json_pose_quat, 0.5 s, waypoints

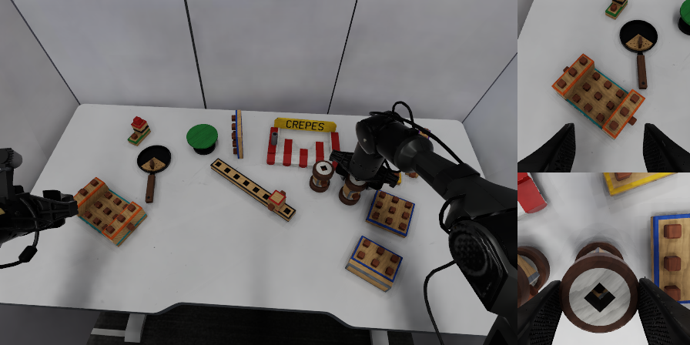R 427 -208 88, 19 -10 -98, -45 -90 0, 51. L 236 346 251, 63 11 -77, 18 -98 0, 46. Camera 20 -8 695, 56 4 -83, 7 -100 0
{"right": {"position": [0.427, -0.208, 0.088], "rotation": [0.027, 0.968, -0.227, 0.106], "gripper": 0.051}, "left": {"position": [0.236, 0.346, 0.251], "rotation": [0.031, -0.937, -0.085, -0.338], "gripper": 0.046}}

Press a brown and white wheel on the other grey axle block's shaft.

{"right": {"position": [0.427, -0.206, 0.083], "rotation": [0.026, 0.968, -0.226, 0.107], "gripper": 0.010}, "left": {"rotation": [0.030, -0.937, -0.086, -0.338], "gripper": 0.048}}
